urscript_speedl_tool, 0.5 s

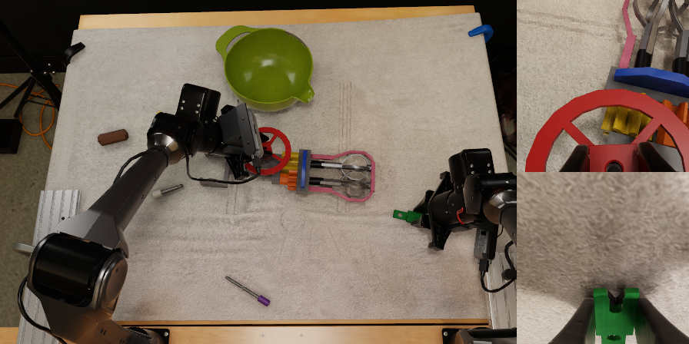R 248 950 276, -33 94 10, -27 1 -96, 21. L -49 874 399, 70 70 15, 20 0 -98, 26. Camera 968, -6 93 37, 100 7 0

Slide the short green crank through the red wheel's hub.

speedl(in_tool([-0.004, -0.001, -0.011, 0.00, 0.00, 0.00]), a=5) # right
rq_move(255) # right
speedl(in_tool([-0.002, 0.000, -0.001, 0.00, 0.00, 0.00]), a=5) # left
rq_move(255) # left
